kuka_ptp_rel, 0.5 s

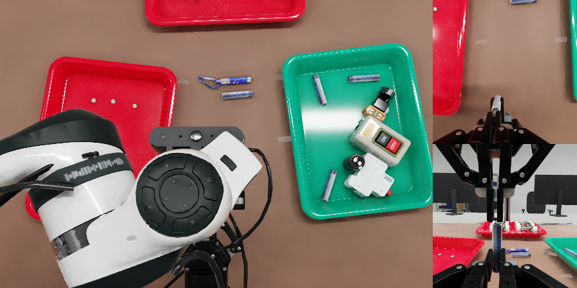R joints 70 48 17 -111 -101 82 156, 308 15 109, 100 -1 -1, -1 -100 0, 12. L joints -30 18 -29 -115 10 130 -64, 311 17 171, 0 0 -100, -1 -100 0, 8. Camera 307 -18 865, 14 2 -99, -2 -100 -2

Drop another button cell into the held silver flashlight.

R: GRIP(0.3)
L: PTP_REL {A1 0.00, A2 -0.35, A3 -0.01, A4 -0.27, A5 0.08, A6 0.19, A7 -0.11}
L: GRIP(19.5)
